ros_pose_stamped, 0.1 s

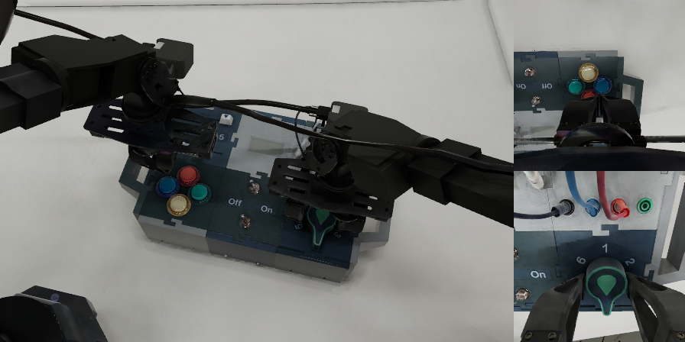R 251 -20 102, -2 1 -100, -6 -100 0, 41. L 264 198 155, 0 0 -100, 5 100 0, 0. Camera -18 16 741, 45 9 -89, 20 -98 0
right_pose: {position: {x: 0.2506, y: -0.0202, z: 0.1016}, orientation: {x: -1.000, y: 0.029, z: 0.009, w: 0.002}}
right_gripper: {position: 0.0412}
left_pose: {position: {x: 0.2642, y: 0.1982, z: 0.1554}, orientation: {x: 0.027, y: 1.000, z: 0.000, w: 0.000}}
left_gripper: {position: 0.0000}

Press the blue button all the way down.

right_pose: {position: {x: 0.2514, y: -0.0218, z: 0.0976}, orientation: {x: -1.000, y: 0.027, z: 0.005, w: -0.002}}
right_gripper: {position: 0.0321}
left_pose: {position: {x: 0.2637, y: 0.1990, z: 0.1522}, orientation: {x: 0.027, y: 1.000, z: 0.000, w: 0.000}}
